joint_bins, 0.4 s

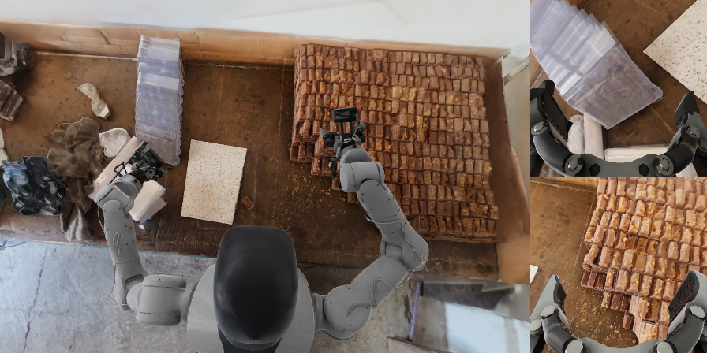R joints -17 -42 53 -110 -36 31 80, 557 -229 330, 81 14 -57, 19 -98 3, 121. L joints 88 -58 -119 -113 68 -55 -38, 466 397 168, 83 -30 -47, -54 -67 -51, 121. Camera 143 -26 1290, 23 2 -97, 8 -100 0

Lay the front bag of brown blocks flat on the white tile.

128 128 128 128 128 128 128 255 139 169 142 143 186 125 193 255
